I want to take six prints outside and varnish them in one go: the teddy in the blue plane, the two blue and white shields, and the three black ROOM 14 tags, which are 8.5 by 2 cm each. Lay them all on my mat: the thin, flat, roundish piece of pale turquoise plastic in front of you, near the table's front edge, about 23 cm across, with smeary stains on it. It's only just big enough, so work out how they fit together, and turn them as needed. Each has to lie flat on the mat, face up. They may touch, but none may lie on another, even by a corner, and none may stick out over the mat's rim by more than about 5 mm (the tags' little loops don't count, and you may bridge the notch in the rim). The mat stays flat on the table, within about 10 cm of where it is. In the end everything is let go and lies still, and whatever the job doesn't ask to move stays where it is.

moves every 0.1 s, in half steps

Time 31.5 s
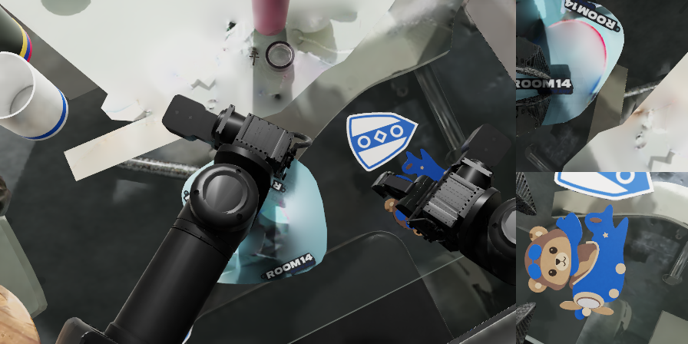C581 R562745269501600500577500436095e632637247 L501738286500600500543500590020e466648212

L525498519e505490530
L522500520500496500500e502486531
L522496524
L518498518
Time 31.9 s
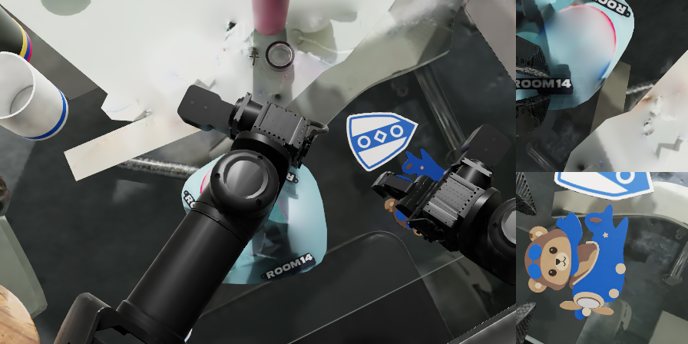C581 R562745269501600500577500436095e632637247 L506738290500600500541500591020e468646217

L516500513
L513498512500498500500
L513498512e495488522
L511498511503498499500e493486523
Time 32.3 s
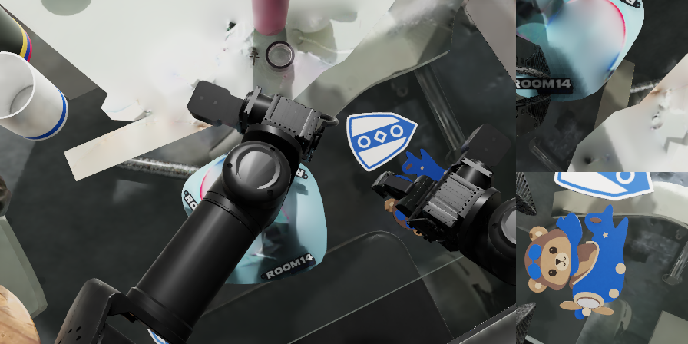C581 R562745269501600500577500436095e632637247 L509738292501600499540500592020e470645220

L505498513
L505500509500498500500
L507500505
L500498504
